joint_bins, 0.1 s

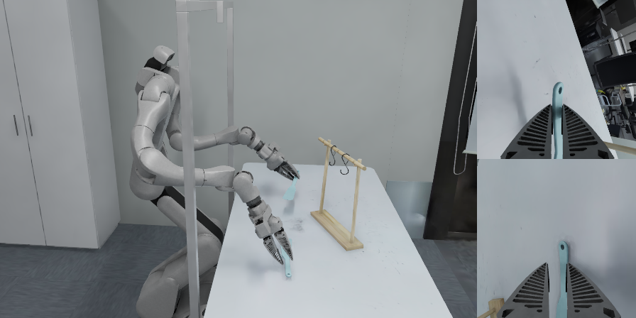R joints -77 -58 -17 -108 141 28 -51, 376 -419 57, 49 -11 -86, -87 -1 -50, 33. L joints 82 -7 -4 -116 -72 22 50, 443 211 125, 76 0 -65, 61 -35 71, 17. Base. Camera 301 -1808 955, -7 94 -34, 100 7 0

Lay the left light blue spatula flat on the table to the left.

128 128 128 128 128 128 128 72 129 128 127 129 127 126 128 0 128 128 128
